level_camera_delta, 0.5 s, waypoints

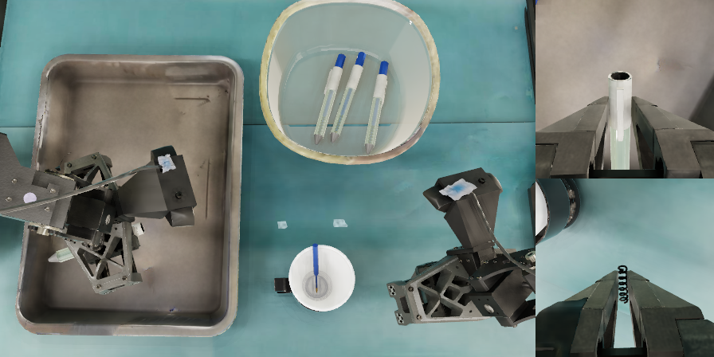R 181 718 56, -32 94 6, 91 30 29, 5. L -180 722 124, 8 100 4, 30 2 -95, 14. Camera 812, 0 97 26, 100 0 0

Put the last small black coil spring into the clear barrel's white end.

R476434500537480521495 L523466484517490458486
